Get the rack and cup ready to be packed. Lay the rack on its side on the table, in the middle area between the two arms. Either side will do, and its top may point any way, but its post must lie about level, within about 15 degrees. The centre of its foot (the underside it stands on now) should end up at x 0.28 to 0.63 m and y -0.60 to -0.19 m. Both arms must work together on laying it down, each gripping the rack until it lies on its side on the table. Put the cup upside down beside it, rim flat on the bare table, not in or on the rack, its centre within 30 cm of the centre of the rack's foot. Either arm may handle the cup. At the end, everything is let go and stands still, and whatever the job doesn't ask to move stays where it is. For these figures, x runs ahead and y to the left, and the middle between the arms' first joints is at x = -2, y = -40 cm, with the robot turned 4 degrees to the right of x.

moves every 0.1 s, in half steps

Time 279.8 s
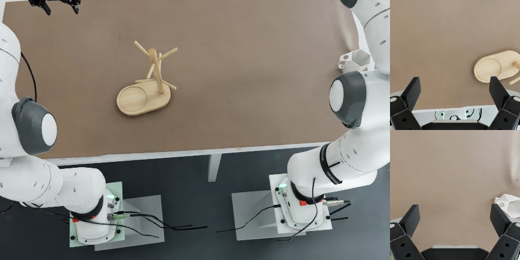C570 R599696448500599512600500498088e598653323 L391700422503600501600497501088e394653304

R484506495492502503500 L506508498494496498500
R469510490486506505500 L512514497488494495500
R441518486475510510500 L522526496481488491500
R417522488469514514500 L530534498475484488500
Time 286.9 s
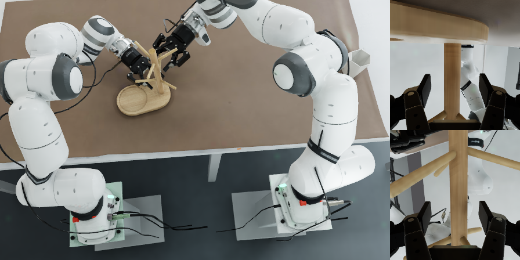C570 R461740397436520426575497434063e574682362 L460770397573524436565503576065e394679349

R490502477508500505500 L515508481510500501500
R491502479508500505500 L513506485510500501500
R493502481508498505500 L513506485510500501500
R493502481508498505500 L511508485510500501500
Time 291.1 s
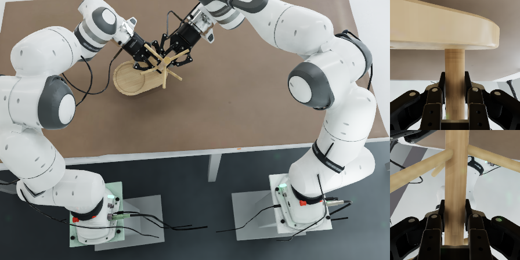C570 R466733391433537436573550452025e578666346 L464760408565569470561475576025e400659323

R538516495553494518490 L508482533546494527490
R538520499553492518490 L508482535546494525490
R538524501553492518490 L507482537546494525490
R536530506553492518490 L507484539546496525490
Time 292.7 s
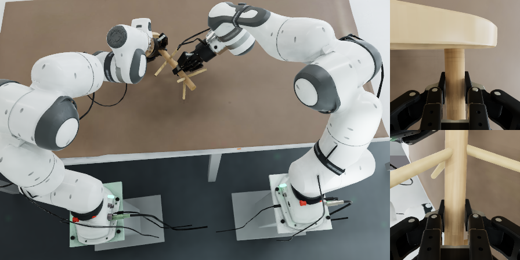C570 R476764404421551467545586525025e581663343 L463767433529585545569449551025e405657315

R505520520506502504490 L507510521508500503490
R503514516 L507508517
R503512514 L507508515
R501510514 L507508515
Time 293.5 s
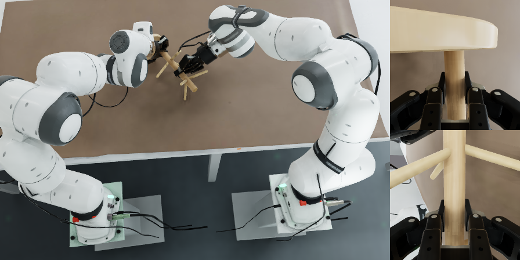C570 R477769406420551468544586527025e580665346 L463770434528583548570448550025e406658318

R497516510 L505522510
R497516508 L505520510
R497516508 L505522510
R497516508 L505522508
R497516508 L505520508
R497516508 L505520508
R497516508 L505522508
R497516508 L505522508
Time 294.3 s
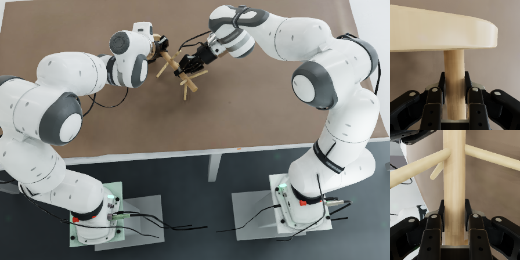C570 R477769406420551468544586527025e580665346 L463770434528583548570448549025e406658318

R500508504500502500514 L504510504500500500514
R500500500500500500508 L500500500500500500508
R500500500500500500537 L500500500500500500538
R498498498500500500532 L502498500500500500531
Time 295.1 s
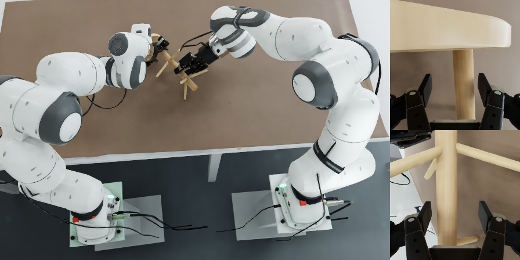C570 R478770406420552469545585526062e581665346 L461772434527583548570449549062e406658318

R488490493 L516486505
R490490495 L516488505
R494492498 L514490505
R498494502 L510494505
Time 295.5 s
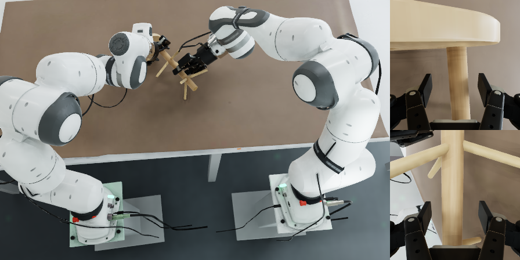C570 R477770405420551468544586526062e581665346 L462771434528583549570448549062e406658318

R500496504 L506498504
R500496504
hold
hold
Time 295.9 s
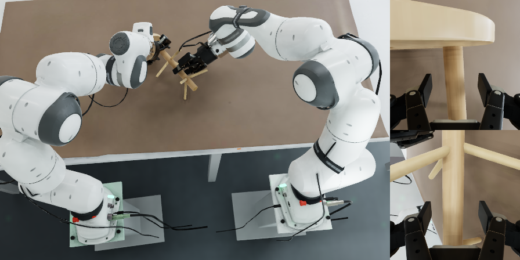C570 R477769406420551468544586527062e581665346 L463770434528583549570448549062e406658318

L500504502
L500504500
hold
hold
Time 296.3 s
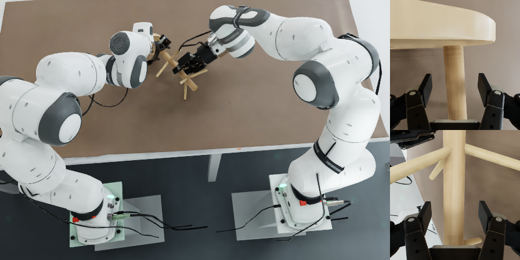C570 R477769406420551469544586527062e581665346 L463770434528583549570448549062e406658318

hold
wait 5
R520488505 L494486494
R539476515 L491470483
R576454525500498496500 L482440469
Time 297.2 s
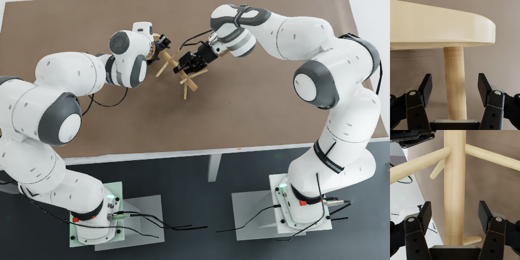C570 R479768407420550468543586527062e582665346 L462769434528583548570448549062e406657317

R608434534502498494500 L475412452
R618428528505500490500 L474400446497500492500
R615432518507500484500 L472402438493500485500
R606442507509498481500 L474414436491502481500
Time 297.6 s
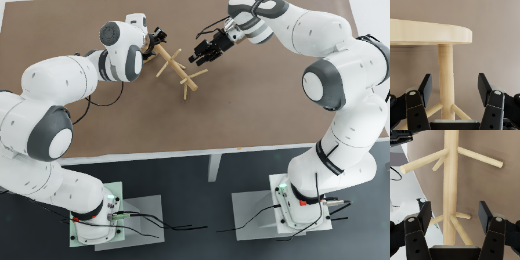C570 R494759414422554467545584531062e587661342 L460756431531583546567446551062e403654307

R571462493505500484500 L482444445495502486500
R571470487505500484500 L485452451493502483500
R579478485507500482500 L491454455493502481500
R597476487507498480500 L493448455492502477500
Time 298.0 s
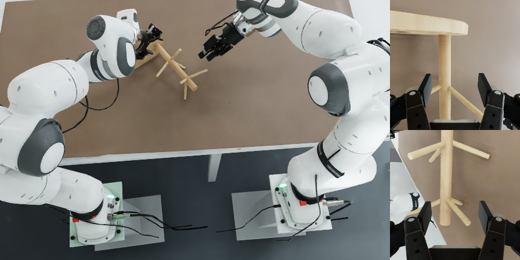C570 R504755415427560468550579536062e589659337 L459749427537582542563444554062e401652299

R577478487505500486500 L494456464495502482500
R581474486505500484500 L498454468493502479500
R587478484507500482500 L502456470494502478500
R597478485509500481500 L506454472492502475500
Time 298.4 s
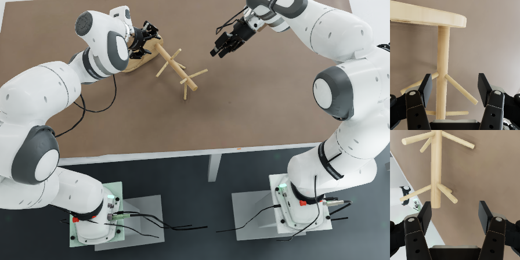C570 R516752416432566469554574540062e591656333 L458744424544581539557442558062e399652295

R575480483507502484500 L506462478495502480500
R579478481507502484500 L509460481496502478500
R586480480507500484500 L511458479494502476500
R598482481509498483500 L511454479494502472500
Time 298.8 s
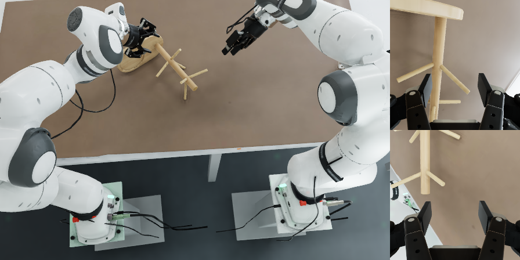C570 R525750416437572470558569543062e593655329 L458740423550579535552440560062e397652293

R575484481507500486500 L509462483496502478500
R577484481509500489500 L511460483498502478500
R584486480509498487500 L515458483496502476500
R598486479511496485500 L517452481494502472500
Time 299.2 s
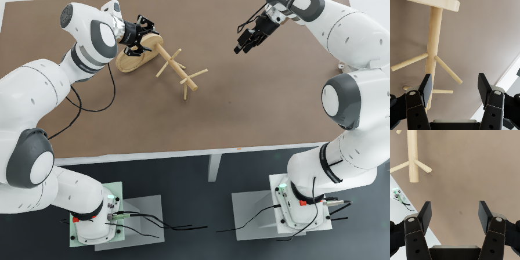C570 R538748417443577472563563546062e594653325 L459735422558575531546438564062e396652292

R576486479509496491500 L513460485498502478500
R578486477509496491500 L513458487498502476500
R584488478511496491500 L517458485496502474500
R596490479511494489500 L519454485494502470500
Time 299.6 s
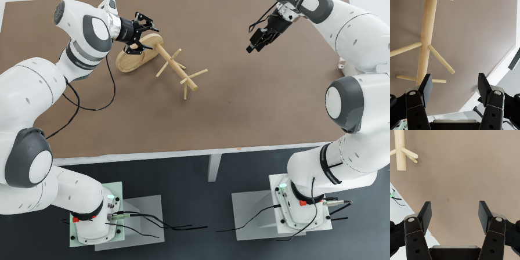C570 R550747417448582474565557549062e596652322 L460731421565571528540437567062e395652292

R574490477509496493500 L515462487498502476500
R576490477509496491500 L515460489498502476506
R582490476511496489500 L519458489496500474506
R592490476511494489500 L523454490494500472506
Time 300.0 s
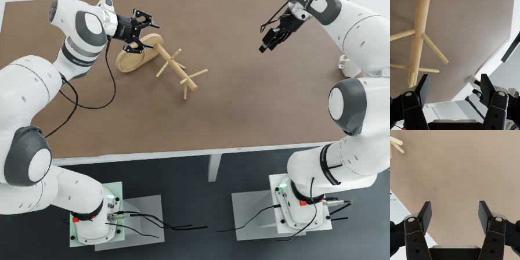C570 R562746417453585476568552552062e597652319 L461727420571566525534437570068e395652292

R570490475509496493500 L517462491498500476500
R574490475509496493494 L519462493498500476500
R580492475511494491494 L521460493496500474500
R592494476511494489494 L524458494494500470500
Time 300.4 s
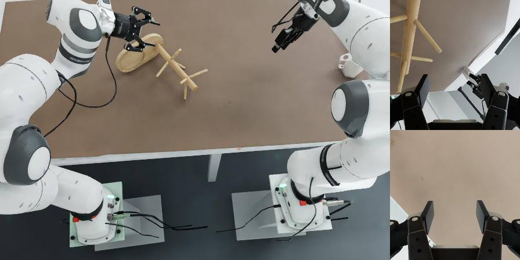C570 R573745417458588478569547555057e598651317 L463722419577560522528437573068e394652292

R570494475509496493500 L520466495496498476500
R572492475509496493500 L520468499496498476509
R578494475509494491500 L524466502496498474509
R590494474511494489500 L526462502494498472508
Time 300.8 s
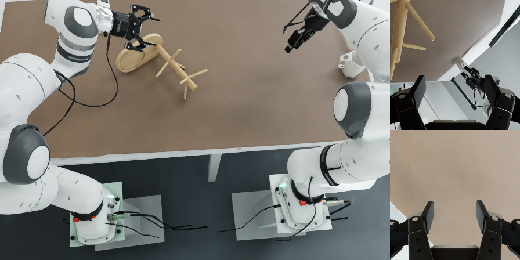C570 R585745417463591480571541557056e599651315 L465718419583553520522438575077e394652292

R568494475509494493500 L522472506496498476500
R570494475509494493500 L522474507494498476505
R574496475511494491500 L525474510494498474505
R586496476511494489500 L529472510492498471500
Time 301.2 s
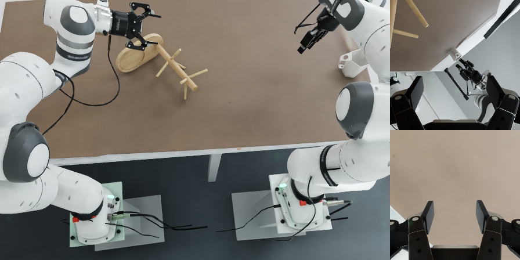C570 R597744416468593482571536560056e600651314 L467715418587546517516440578082e393652293

R566496478511496493500 L523480512494496478500
R568498479511494493494 L525480514494496476500
R575500481511494491494 L525478514492496473500
R587502482513494487494 L529474512490496471500
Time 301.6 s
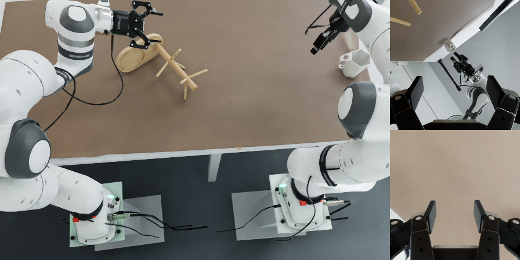C570 R608744415472595484572531562051e601651313 L470712418591538516510442581082e394652295

R565502482513496491500 L521480513494496478500
R567502483513494491500 L523482514494496476505
R573502481513494489500 L525480514492496473505
R586502480513492487500 L527480514490496471505
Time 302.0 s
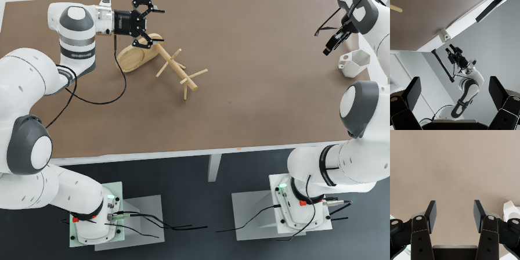C570 R620744415478597487572525564051e601650312 L473710418594530514505445584087e394652297

R564502480513494491500 L521486515494496478500
R565502480513494489500 L521488517494496478500
R571504481513492487500 L523486518492494473500
R581506482515492483500 L525484516492494471500
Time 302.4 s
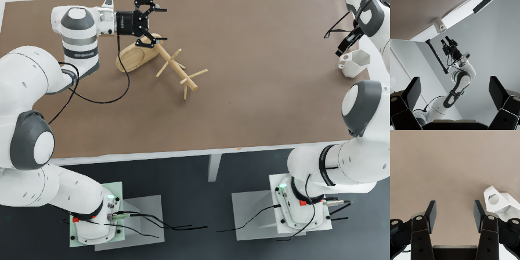C570 R632745415484598491572518567051e602650311 L476709419597521513500450586087e395652299

R560504480513494489500 L521490515494494478500
R556506480513492487500 L519494515495496480500
R550508479513492487500 L517494515495494480500
R547508481513492485500 L515494515495494480500
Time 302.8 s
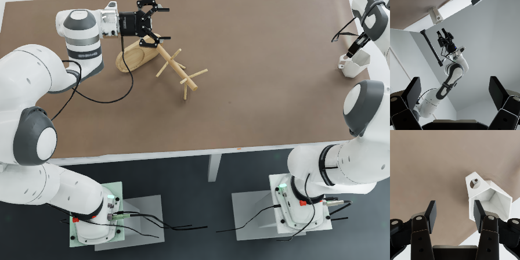C570 R642746415491599495572510569051e603650310 L478708419598514512496454589087e395653302

R541508481513492487500 L513496515497494480500
R533506480513492489500 L511496515497494482500
R525504480511494491500 L509498515499494484500
R519502479511494493500 L507498513501494486500
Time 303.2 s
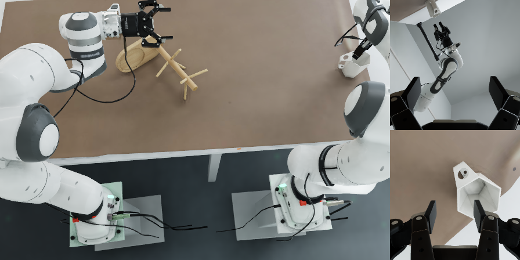C570 R647748414496600498571504570051e603650309 L479708419599509512493457590087e396653304

R515504481511494491500 L509498513501494486500
R515506481511492491500 L509498513501494486500
R513508481511492489500 L511500513499494484500
R511510481513492489500 L511500513499492484500
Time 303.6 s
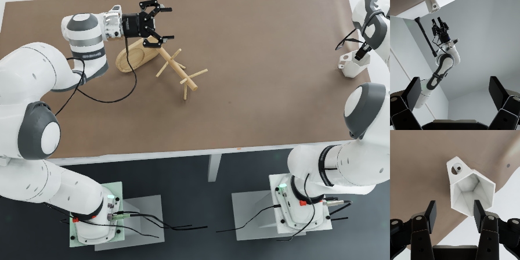C570 R650749415501600501570499572051e603650308 L481708419599505511492459591087e397653305

R507506480511494491500 L507502513501492486500
R501502480508496495500 L505502512503492490500
R497496480506496496500 L501500510503494492500
R497494482506496498500 L501498510505494492500
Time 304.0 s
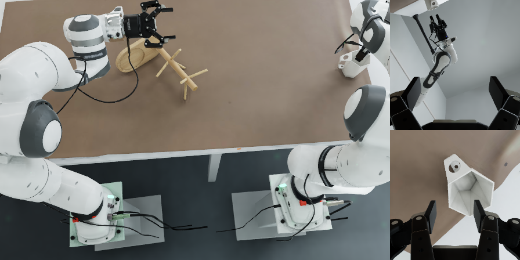C570 R651750414503600503569496572050e602650307 L481708420599503512491460591087e397653306

R497494484504496498500 L499498510505494492500
R497496484504496498500 L501500508502494494500
R497496484 L500504504500496496500
R499498488
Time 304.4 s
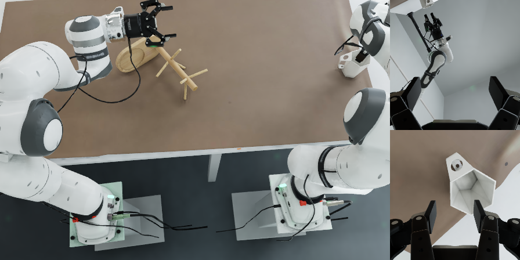C570 R651750413504600504568494573050e602650305 L482708421599500514487460591087e397654307

R501498492 L498502498
L498500496
L498498496
R502502504 L498498496
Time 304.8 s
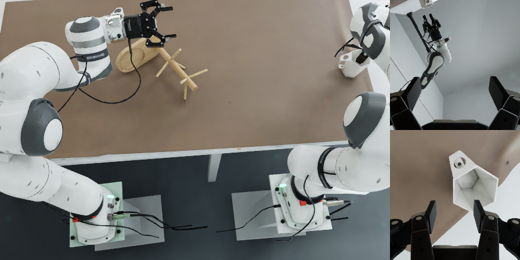C570 R651749411504600505567494574050e601650303 L481708421599500514487460591087e397654307

R502502506 L498498496
R502502506 L498498496
R502502504 L498496496
R502502504 L498496498
R502502506 L498496498
R502502504 L500496498
R502502504 L500496498
R502502504 L500496498
R502502504 L500498498
R502502504
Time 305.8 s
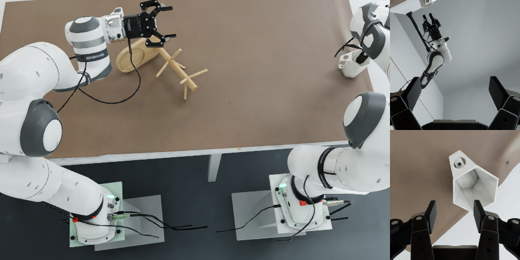C570 R651749411504600505567494574050e601650303 L481708421599500514487460591087e397653306

R502502506
R502500506
R502500504
hold
